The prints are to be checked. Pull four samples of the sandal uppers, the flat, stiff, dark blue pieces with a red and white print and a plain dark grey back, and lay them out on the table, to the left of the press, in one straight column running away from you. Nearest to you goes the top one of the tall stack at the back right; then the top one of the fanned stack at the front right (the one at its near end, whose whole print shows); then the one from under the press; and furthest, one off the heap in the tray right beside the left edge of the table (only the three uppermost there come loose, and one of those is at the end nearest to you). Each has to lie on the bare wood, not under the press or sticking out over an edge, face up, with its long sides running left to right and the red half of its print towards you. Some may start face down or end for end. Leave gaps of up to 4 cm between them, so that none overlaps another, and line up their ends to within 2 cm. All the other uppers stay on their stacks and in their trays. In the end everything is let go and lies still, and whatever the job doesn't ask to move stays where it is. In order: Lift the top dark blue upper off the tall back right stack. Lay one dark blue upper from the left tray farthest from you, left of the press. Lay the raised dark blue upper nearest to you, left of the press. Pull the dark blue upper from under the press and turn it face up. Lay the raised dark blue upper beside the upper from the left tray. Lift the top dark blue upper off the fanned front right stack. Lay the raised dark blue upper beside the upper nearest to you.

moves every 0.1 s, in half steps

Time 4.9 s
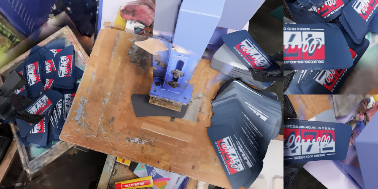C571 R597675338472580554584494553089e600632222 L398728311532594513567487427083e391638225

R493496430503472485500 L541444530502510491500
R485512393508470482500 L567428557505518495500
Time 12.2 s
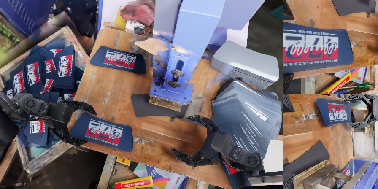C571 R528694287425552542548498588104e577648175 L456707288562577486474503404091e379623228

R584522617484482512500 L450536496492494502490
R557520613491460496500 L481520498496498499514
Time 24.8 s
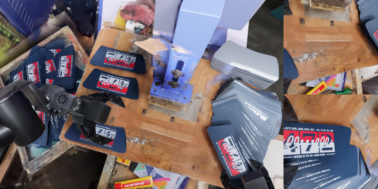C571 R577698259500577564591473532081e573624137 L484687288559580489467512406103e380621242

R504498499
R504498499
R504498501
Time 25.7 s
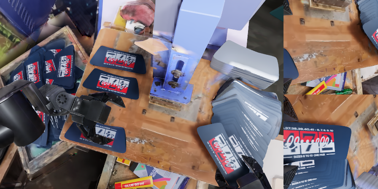C571 R568695261486575565584474548081e579621138 L484687288559580489467512406103e380621242

R380508521495438513500
R375510537494440511500
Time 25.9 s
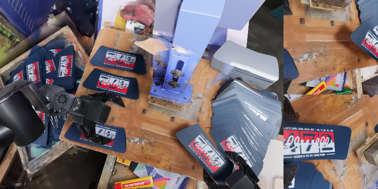C571 R558696262473576560576479562081e586622142 L484687288559580489467512406103e380621242

R375508547492442512500
R375502555492450510500
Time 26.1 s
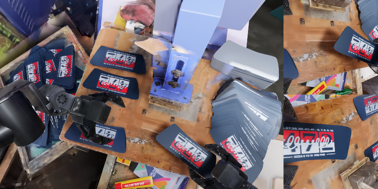C571 R542697266455576547559486580081e594629157 L484687288559580489467512406103e380621242

R380498562493458506500
R374494563493464504500
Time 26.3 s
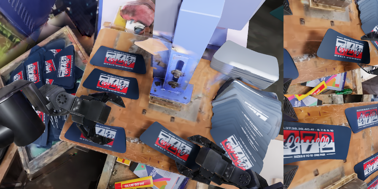C571 R530698271448577537547490588081e596636171 L484687288559580489467512406103e380621242

R375494565495468503500
R387494557497476503500
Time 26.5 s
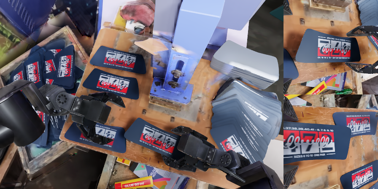C571 R518698277444578529538493592081e593643184 L484687288559580489467512406103e380621242

R406498547496482501500
R444498524498490500500
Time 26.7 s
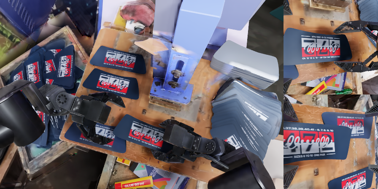C571 R510698281443578525534494594081e589646192 L484687288559580489467512406103e380621242

R478498511
R496502501
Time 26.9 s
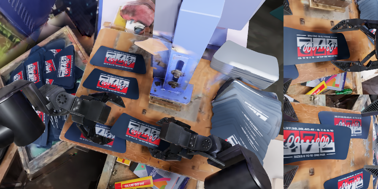C571 R509698281442578525533494594081e589646194 L484687288559580489467512406103e380621242

hold
hold
hold
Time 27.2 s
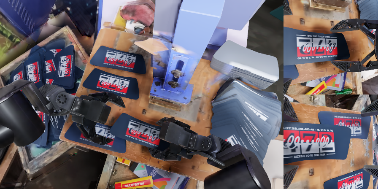C571 R509698281442578525533494594081e588646194 L484687288559580489467512406103e380621242

hold
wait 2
L514518497
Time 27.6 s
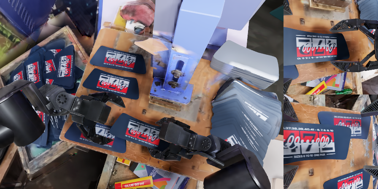C571 R509698281442578525533494594081e588646194 L485687288559580490467512406103e381622242

L528538496
L538544494
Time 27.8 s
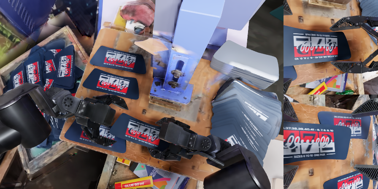C571 R509698281442578525533494594081e588646194 L487692288558580489467512406103e383625242

L538542496499498496500
L530532498
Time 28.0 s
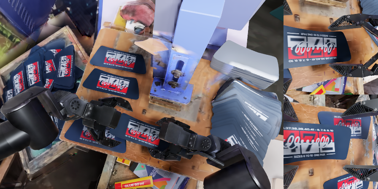C571 R509698281442578525533494594081e588646194 L491696287559580490468512406103e386628241

L522524495
L515512501500500500481
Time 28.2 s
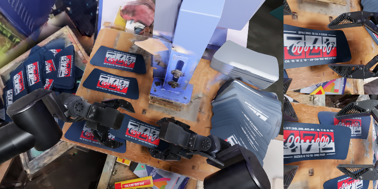C571 R509698281442578525533494594081e588646194 L492698287560580490468512406102e387630241

L510506500500500500481
L505502503500500500470
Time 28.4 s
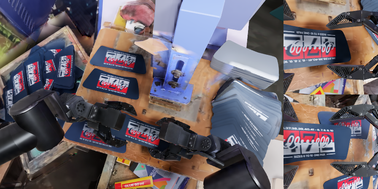C571 R509698281442578525533494594081e588646194 L493698287560580490468512406086e388631242

L502502502500500500479
L500500502500500500487
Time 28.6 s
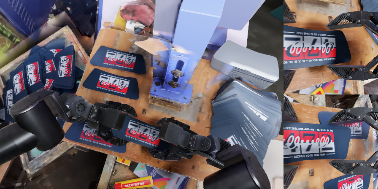C571 R509698281442578525533494594081e588646194 L493698287560580490468512406082e388631242

L500500500500500500488
L500500502500500500488
hold
R502500500500500500523
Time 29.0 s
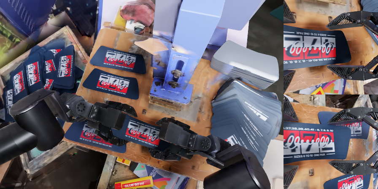C571 R509698281442578525533494594082e588646194 L493698287560580490468512406082e388631242

R502500500500500500523
R505492497500500500518
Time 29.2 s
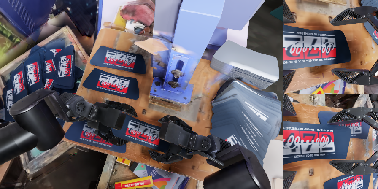C571 R509698282442578525533494594096e588646194 L493698287560580490468512406082e388631242

R511486494500500500508
R524470489 L474502520498498500490
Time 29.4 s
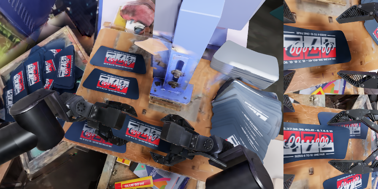C571 R510695281442578525533494594104e590646194 L493698287560579489468512406082e388630242

R536458484 L446504542497498503490
R555444482 L412522566495494505490
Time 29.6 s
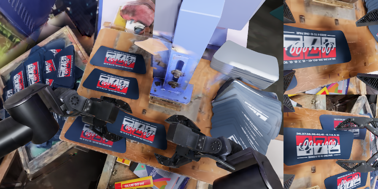C571 R514690279442578525533494594104e593643192 L487699292560579488468509406082e386629243

R569438477 L403532572493492504490
R579438477 L392534578490492502490
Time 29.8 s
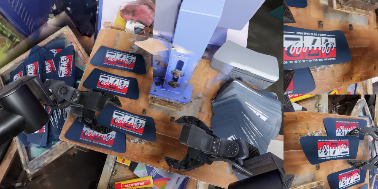C571 R521684277442578524532495594104e598640189 L477702298560579486470506405082e385627244

R581442477 L394528578492492500490
R550468487 L407524573494492501490
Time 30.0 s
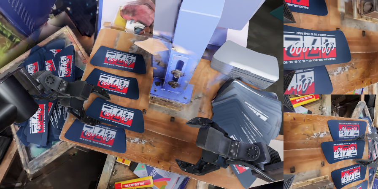C571 R528678275442578525533494594104e601636185 L466705305560579485472503404082e386626245

R520492496 L425520559496494499490
R501500496 L457518540497494497490e518518508
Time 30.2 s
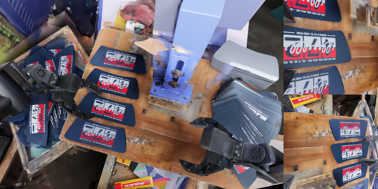C571 R529678275442578525533494594104e602636184 L460707310561578484474501404082e387627247

L476522523498494498490e519520504
L496512509500498498514
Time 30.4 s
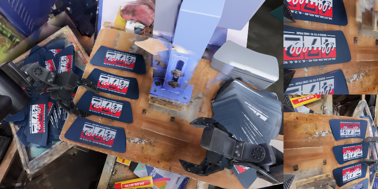C571 R529678274442578525533494594104e602636184 L458709312561578485475501403083e389629247

L499504504500498498511
L500498502500500500509
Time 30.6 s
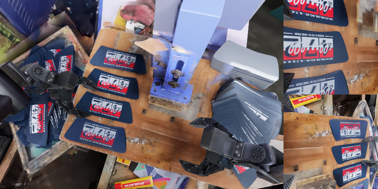C571 R529678274442578525533494594104e602636184 L458710312562577485475501403091e389629247

hold
hold
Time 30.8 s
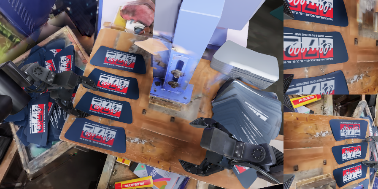C571 R529678274442578525533494594104e602636184 L458709312562577485475501403093e389629247

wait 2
L490478502
L480458502
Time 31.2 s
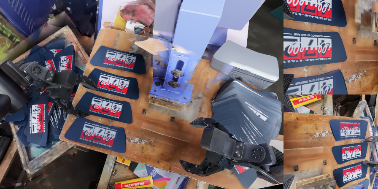C571 R529678274442578525533494594104e602636184 L457706312562577485475501403093e387628247

L457430501500500500507
L443416492500500500507
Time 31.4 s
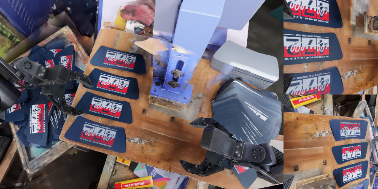C571 R529678274442578525533494594104e602636184 L454698312563576485475501403096e383623246

L430410490500500502509
L427414483499500504506
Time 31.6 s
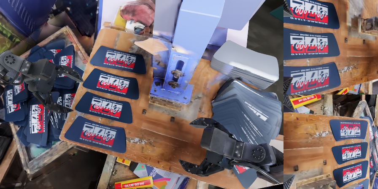C571 R529678274442578525533494594104e602635184 L447688312563576485476501403101e378614245

L433426484
L441440482e464418483
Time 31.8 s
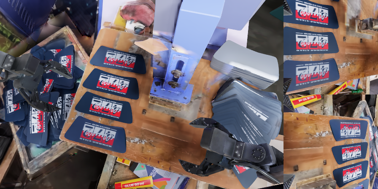C571 R529678274442578525533494594104e602635184 L441680311563577486476502403103e373606243

L464474485e481456488
L485500489
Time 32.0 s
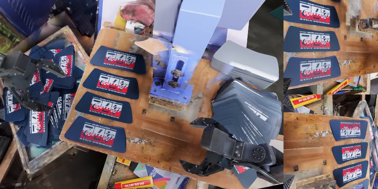C571 R529678274442578525533494594104e602635184 L438678310562577485476501403103e372602243

L498506492
hold
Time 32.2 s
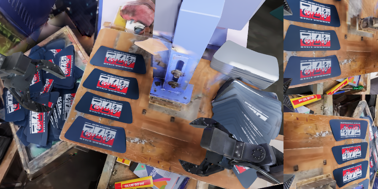C571 R529678274442578525533494594104e602635184 L438678310562577485476501403103e372602242

hold
hold
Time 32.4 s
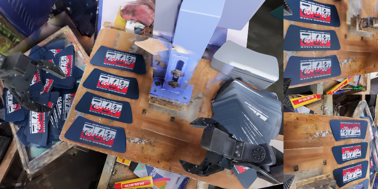C571 R529678274442578525533494594104e602635184 L438678310562577485476501403103e372602242

hold
hold
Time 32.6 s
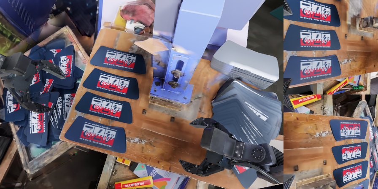C571 R529678274442578525533494594104e602635184 L438678309561577485476501403103e372602242

hold
hold
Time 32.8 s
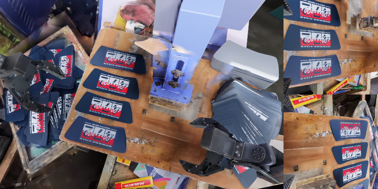C571 R529678274442578525533494594104e602635184 L438678309561577485475500403103e372602242

hold
hold
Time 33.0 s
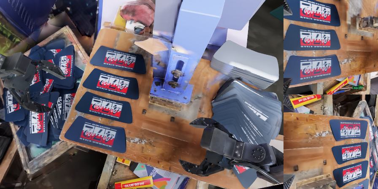C571 R529678274442578525533494594104e602635184 L438678309561577485475500403103e372602242

hold
hold
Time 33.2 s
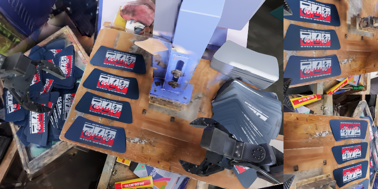C571 R529678274442578525533494594104e602635184 L438678309561577485475500403103e372602242

done
